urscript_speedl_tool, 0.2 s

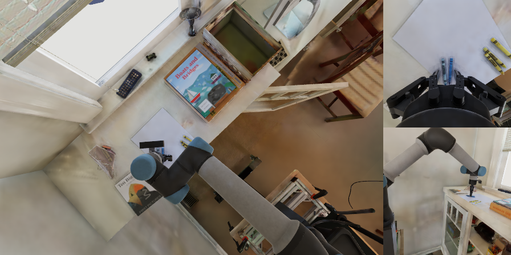R -151 815 -89, -1 100 0, 100 1 8, 41. Camera 1227, 0 100 6, 100 0 0

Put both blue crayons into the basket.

speedl(in_tool([0.000, 0.004, 0.000, 0.00, 0.00, 0.00]), a=5)
rq_move(130)
